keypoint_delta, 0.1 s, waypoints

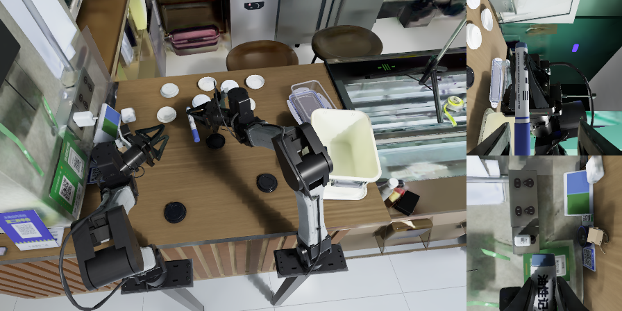R -156 696 627, -95 14 29, 14 99 0, 16. L -231 666 522, 62 1 78, -1 -100 2, 47. Camera 902, -2 83 55, 100 3 0

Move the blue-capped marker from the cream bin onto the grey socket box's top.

R472488506504488503494457502 L500500500499505500500496500
